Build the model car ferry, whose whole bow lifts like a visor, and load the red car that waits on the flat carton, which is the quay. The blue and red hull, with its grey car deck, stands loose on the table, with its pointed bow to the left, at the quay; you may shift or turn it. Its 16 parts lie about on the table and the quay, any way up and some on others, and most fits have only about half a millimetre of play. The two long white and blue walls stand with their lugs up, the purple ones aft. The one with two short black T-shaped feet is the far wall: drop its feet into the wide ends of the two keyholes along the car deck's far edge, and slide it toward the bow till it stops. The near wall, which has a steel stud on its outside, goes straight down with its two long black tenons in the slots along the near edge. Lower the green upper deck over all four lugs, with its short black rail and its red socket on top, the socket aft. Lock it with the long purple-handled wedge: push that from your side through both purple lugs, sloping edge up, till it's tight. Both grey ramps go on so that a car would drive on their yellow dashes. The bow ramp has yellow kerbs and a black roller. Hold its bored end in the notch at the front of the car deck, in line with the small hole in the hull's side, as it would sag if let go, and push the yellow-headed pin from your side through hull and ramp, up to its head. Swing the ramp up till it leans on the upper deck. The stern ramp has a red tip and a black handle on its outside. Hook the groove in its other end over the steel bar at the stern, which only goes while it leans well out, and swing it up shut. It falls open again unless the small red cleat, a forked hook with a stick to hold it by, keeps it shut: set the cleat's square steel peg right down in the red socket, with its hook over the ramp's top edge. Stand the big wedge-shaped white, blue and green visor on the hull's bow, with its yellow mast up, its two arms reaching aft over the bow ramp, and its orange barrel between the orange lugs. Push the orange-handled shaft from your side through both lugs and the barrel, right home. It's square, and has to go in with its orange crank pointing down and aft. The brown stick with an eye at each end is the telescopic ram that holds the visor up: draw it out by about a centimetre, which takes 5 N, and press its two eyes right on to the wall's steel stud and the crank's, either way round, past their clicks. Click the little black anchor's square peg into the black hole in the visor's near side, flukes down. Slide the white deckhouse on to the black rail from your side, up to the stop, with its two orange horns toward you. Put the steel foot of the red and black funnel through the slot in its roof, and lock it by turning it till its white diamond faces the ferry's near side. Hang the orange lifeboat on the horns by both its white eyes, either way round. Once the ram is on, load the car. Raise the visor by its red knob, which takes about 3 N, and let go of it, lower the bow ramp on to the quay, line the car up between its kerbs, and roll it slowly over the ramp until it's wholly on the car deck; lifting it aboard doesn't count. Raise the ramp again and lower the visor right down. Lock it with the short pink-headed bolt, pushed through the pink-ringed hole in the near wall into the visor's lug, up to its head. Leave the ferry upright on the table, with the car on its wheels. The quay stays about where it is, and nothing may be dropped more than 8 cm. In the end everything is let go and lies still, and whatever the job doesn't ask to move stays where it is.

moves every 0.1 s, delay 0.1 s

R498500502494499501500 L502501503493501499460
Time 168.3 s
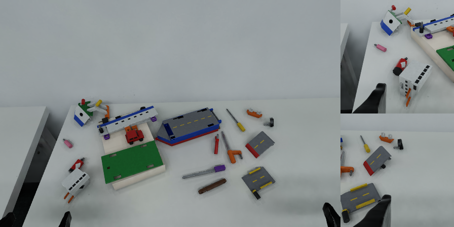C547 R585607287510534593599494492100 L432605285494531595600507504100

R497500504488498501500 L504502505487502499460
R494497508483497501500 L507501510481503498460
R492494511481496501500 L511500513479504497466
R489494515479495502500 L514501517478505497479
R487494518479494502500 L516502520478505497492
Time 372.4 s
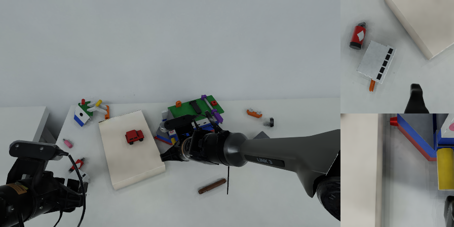C547 R504638341482583552594500534000 L446606301513582556598499478058

R510498470 L536503517498514499507
R511496468500498500500 L540504518498515498500
R516491468501498501500 L541504518498515498500
R521487468502498501500 L543505519498514498500
R524484468502498501500 L545504519498514498500
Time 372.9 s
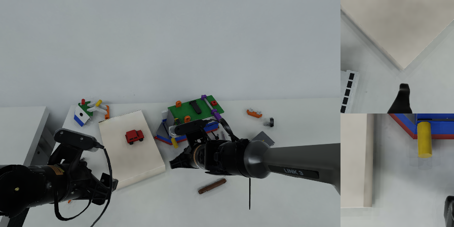C547 R510633333481582554594500534000 L460609307524585547591497459065

R518489475 L534503515499510498500
R518489475501498501500 L534503515500509498500
R521488472501498501500 L537504516501510498500
R526485469502499501500 L544505518501511497500
R521490475 L534503515501509497500
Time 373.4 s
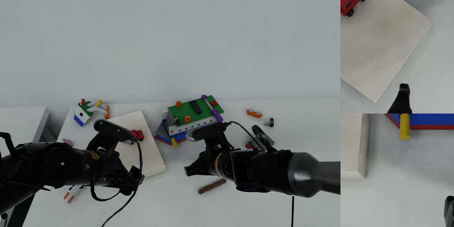C547 R519624325477578558594501535000 L474612312531586540583495445065

R521490475501499501500 L535503515501508497500
R524489474501499501500 L538503516501508498500
R528486470501499501500 L544505518502509498500
R521491476 L534503514502507498500
R521492475501498500500 L534503514502507497500
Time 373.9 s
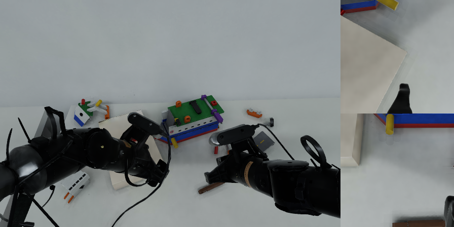C547 R528616318475575562594503535000 L488615318537586535576494435065

R524491473501499500500 L538503516502507496500
R529487470501499500500 L544505518503508496500
R523493476 L535503514503506497500
R523495477500499499500 L535503514503506497500
R524495476 L538503515504506496500
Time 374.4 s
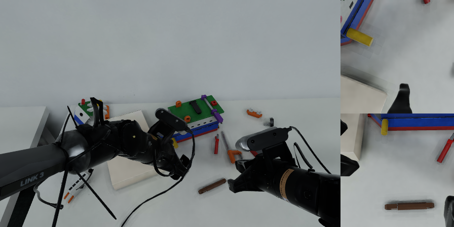C547 R536608311472571565593504536000 L501618323543584533569493428065

R526492474500499499500 L544504517504507496500
R520497478 L534503514504505496500
R521501479498501498500 L535503514504504496500
R523501481498501498500 L538503515505504496500
R527500480498502498500 L544503517505505495500
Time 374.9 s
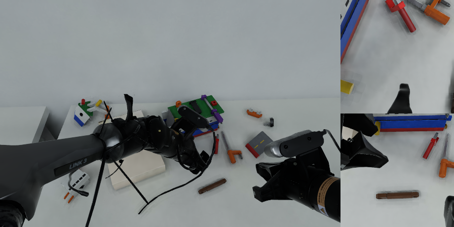C547 R544602306472568567594504535000 L514621328548582532563494422065

R520504483497501498500 L535502513504504496500
R523508485495503498500 L535502513504504495500
R528510488494505497500 L538503515505504495500
R533510488493507496500 L544503517506505494500
R524511488493504497500 L534502513505503495500
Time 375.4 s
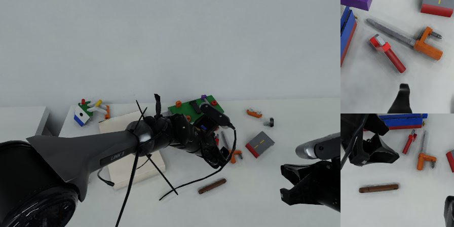C547 R556599302478569569596504527000 L530624334554577533556496417065

R525514491492505497500 L534502513505503495500
R528515495492507497500 L538502514506503494500
R533516497491510497500 L544502517507504494500
R523514496492507498500 L535501512506503495500
R518512496493505498500 L534501512506502495500
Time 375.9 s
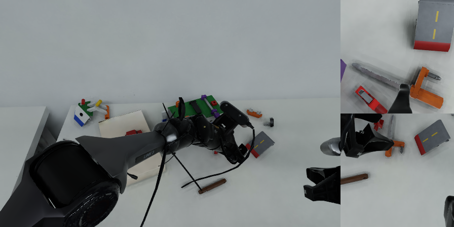C547 R570601302490575566599501514000 L544628339560572534551499414065

R514511497494504498500 L533500512506502494500
R513511497494504499500 L534500513506502493500
R510511497494503499500 L530500511506502494500
R506512496494502500500 L524499508505501495500
R501511496495500500500 L520497507504501496500
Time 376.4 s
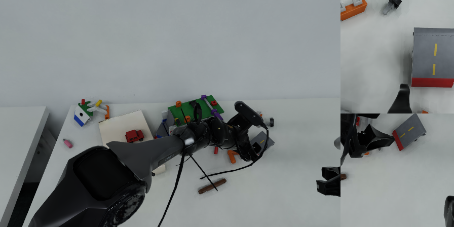C547 R576601302497577564600499507000 L555630343565566537548502412065

R497510496496499500500 L518496506503501496500
R496509496496499501500 L516496506503500496500
R496509496496499501500 L514497504503500496500
R495509496496498501500 L513497503502500497500
R496508496497499501500 L513496503502500497500
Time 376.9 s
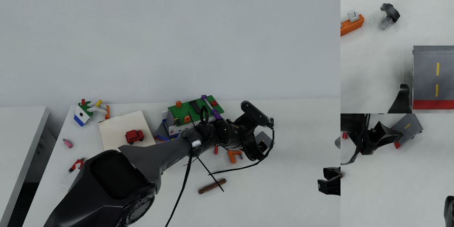C547 R576602302497577563600499506000 L559631345568563538547503412065

R497506497 L513496504502500497500
R498505497 L510496502502500497500
R499504498 L507497501
R499502498 L505496500
L505495500
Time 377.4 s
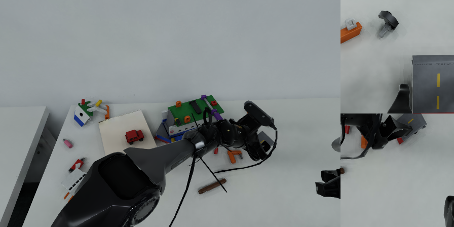C547 R576603302496579562600499507000 L562631346569561539546504411065

L505495500
L504495500
L503496501
L502497501
L501498501
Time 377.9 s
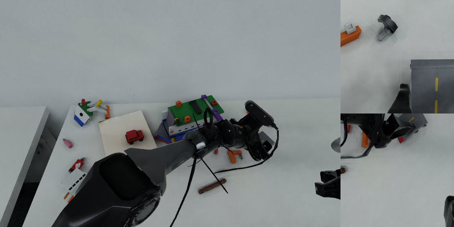C547 R575604301496579561600500507000 L563630346570560540547504412065

hold
hold
hold
L504505504499501500500
L508509507497501499500
L507511506497501500500
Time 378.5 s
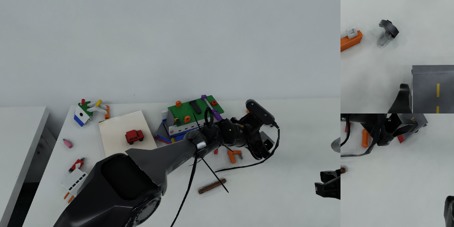C547 R575604301495579561600500507000 L565630348571558540547503412065

L505512503497501501500
L505510502
L505508502
L503506501
L503506501
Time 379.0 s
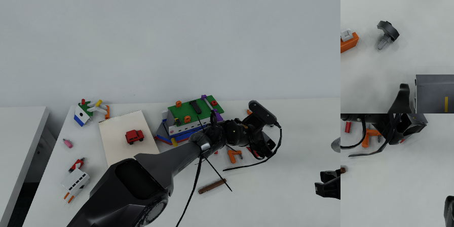C547 R575604301495579561600500507000 L567634350571559539547502412065

L504506500
L505507500
L504507500
L502506499
L500504498
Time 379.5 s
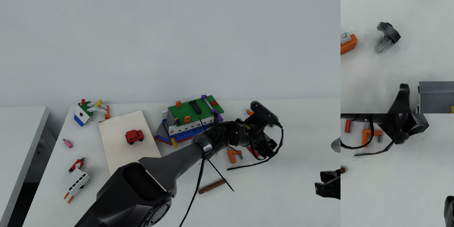C547 R575604301496579561600500507000 L569635351571559539547502412065

L499502498
L499501498
L500501498
L500501498
hold
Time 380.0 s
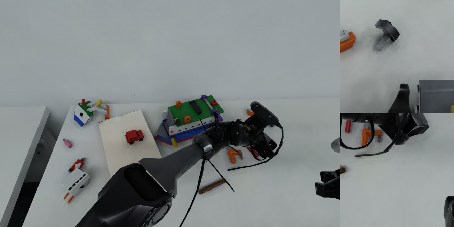C547 R575604301496579561600500507000 L569636350570560538546502411065

hold
hold
hold
L500501500499500500460
L500501500499500500460
L500500500500500500460
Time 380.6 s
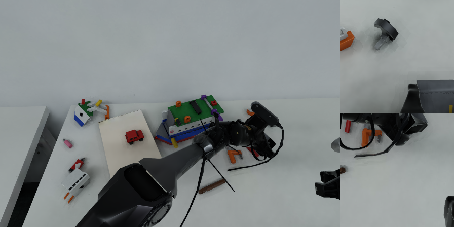C547 R575604301496579561600500507000 L569636350570561537546501411052

L499500501500500500460
L499500501500500500460
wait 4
R500500500500500500518 L497489501499499499490
R500500500500500500518 L495477501497498499490
R500500500500500500512 L491472499492493497490
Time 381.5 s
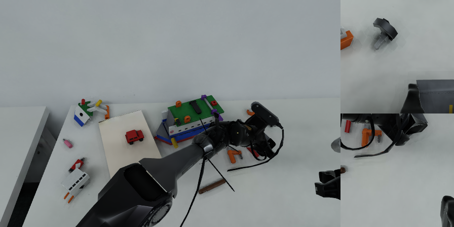C547 R575604301496579561600500507017 L569635349570561536546500411052

L487469497487488496490
L484472497485484494490
L482478496483483494490
L482483496483483494490
L482483497483483493490
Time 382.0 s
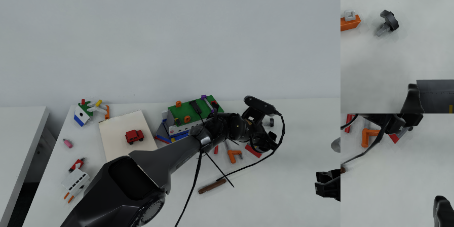C547 R575604301496579561600500507017 L564628346567565535559482422052

L481482498483482493490
L481481498483482493490
L481481498483482494490
L481482497483483494490
L481484495483483494490
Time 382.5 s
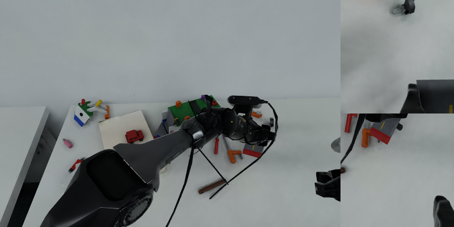C547 R575604301496579561600500507017 L557624344563569535574460445052

L481484495483483494490
L482484495483483494490
L482484495483483494490
L481484495482483494490
L481484495482483494490
